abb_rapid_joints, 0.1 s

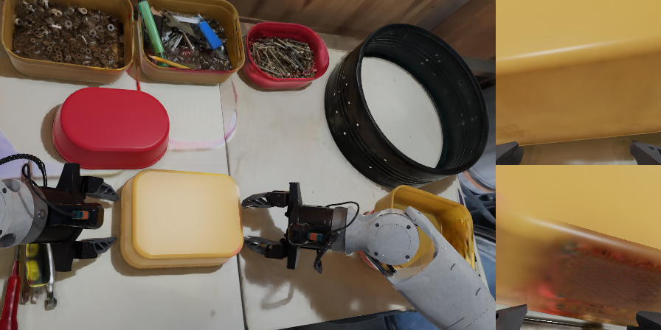R joints -119 -33 85 -125 -2 1 44, 269 -120 32, 25 71 -66, 94 0 35, 57. L joints 101 -40 -79 -113 1 4 -67, 284 116 26, 6 -72 -69, -98 8 -17, 57. Camera 152 203 720, 28 -42 -86, -12 -91 41
T_ROB_R: MoveAbsJ [-119.1,-32.5,85.0,-124.8,-1.8,0.6,44.1], vmax, fine, tool0;
T_ROB_R: g_MoveTo 56.7;
T_ROB_L: MoveAbsJ [100.6,-40.0,-78.5,-113.3,1.0,3.9,-66.6], vmax, fine, tool0;
T_ROB_L: g_MoveTo 56.7;

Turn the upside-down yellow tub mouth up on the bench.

T_ROB_R: MoveAbsJ [-118.5,-32.9,84.3,-124.9,-2.1,1.1,44.2], vmax, fine, tool0;
T_ROB_R: g_MoveTo 55.7;
T_ROB_L: MoveAbsJ [100.1,-40.5,-77.9,-113.5,1.4,4.5,-66.4], vmax, fine, tool0;
T_ROB_L: g_MoveTo 55.6;
